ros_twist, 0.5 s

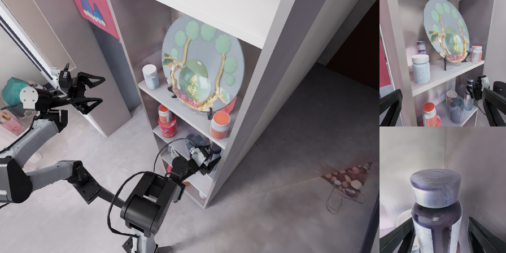R 451 -166 192, 97 -24 -6, -24 -97 1, 66. L 275 234 440, 76 -63 13, -64 -77 0, 98. Camera 138 -305 921, 40 35 -85, 66 -75 0

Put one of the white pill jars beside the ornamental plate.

right_twist: {linear: {x: -0.075, y: 0.062, z: -0.011}, angular: {x: 0.00, y: 0.03, z: 0.11}}
right_gripper: {position: 0.070}
left_twist: {linear: {x: 0.000, y: 0.000, z: 0.000}, angular: {x: 0.00, y: 0.00, z: 0.00}}
left_gripper: {position: 0.098}
